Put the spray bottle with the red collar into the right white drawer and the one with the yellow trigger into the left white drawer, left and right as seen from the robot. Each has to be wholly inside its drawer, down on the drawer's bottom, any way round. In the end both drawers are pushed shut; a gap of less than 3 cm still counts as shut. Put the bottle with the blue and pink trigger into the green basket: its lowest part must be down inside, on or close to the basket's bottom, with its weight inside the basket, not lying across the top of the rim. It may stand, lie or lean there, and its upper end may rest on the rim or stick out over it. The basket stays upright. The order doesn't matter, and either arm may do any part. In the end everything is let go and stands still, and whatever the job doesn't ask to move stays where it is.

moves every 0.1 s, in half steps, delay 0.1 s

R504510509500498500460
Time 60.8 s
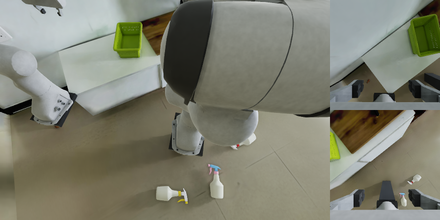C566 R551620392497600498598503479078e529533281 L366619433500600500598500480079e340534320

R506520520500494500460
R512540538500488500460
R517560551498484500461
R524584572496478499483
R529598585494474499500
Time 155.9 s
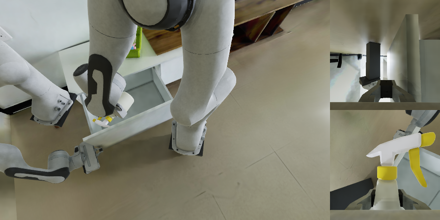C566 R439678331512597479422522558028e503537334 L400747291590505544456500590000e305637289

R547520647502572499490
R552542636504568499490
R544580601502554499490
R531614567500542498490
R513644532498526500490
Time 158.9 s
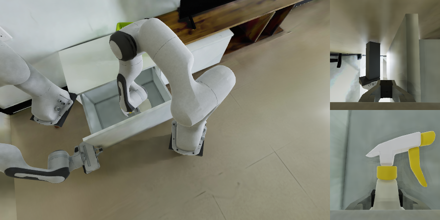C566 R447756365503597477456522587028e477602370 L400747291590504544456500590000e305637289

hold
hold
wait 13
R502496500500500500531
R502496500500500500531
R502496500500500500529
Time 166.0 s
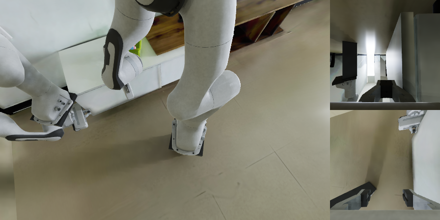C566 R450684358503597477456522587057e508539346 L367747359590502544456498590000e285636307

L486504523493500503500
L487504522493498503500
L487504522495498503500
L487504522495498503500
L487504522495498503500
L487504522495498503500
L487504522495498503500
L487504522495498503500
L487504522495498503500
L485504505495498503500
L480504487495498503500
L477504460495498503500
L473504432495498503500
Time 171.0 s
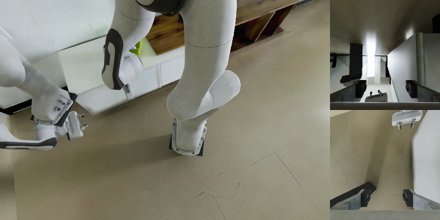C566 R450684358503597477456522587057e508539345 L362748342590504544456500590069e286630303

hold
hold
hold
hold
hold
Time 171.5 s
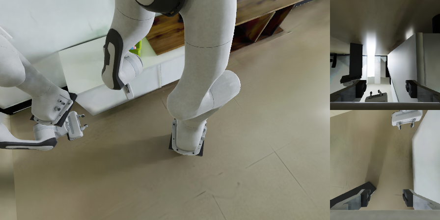C566 R450684358503597477456522587057e508539345 L362748342590504544456500590069e286630303

done
